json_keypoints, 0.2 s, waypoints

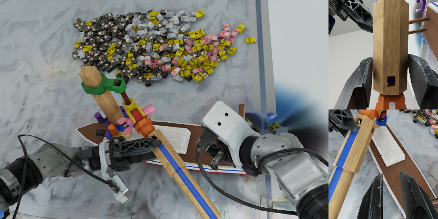R 289 -121 171, 43 71 -56, 86 -52 -1, 17. L 286 -21 149, 24 -97 -5, 18 10 -98, 36. Camera 0 -198 717, 53 25 -81, 14 -97 -21
{"right": {"points": [237.6, -206.4, 238.3, 272.8, -111.3, 171.5, 304.7, -130.6, 171.2]}, "left": {"points": [257.3, 95.4, 156.0, 291.3, -18.0, 122.1, 281.4, -23.6, 176.9]}}

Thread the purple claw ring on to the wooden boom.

{"right": {"points": [237.5, -206.5, 238.3, 272.7, -111.4, 171.5, 304.7, -130.8, 171.3]}, "left": {"points": [263.0, 100.7, 157.3, 293.3, -14.4, 139.2, 289.8, -16.6, 158.8]}}
